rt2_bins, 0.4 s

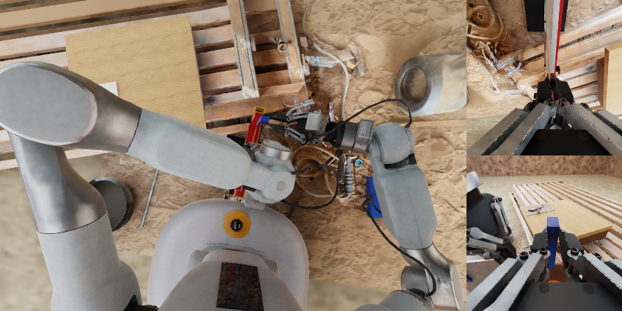R 419 -28 522, 10 97 -21, 99 -11 -1, 14. L 360 -18 443, 31 2 -95, 11 99 6, 4. Camera 258 37 1233, 8 1 -100, 13 -99 0

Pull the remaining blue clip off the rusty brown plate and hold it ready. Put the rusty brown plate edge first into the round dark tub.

0 128 127 140 128 128 128 255 128 128 128 128 128 128 255
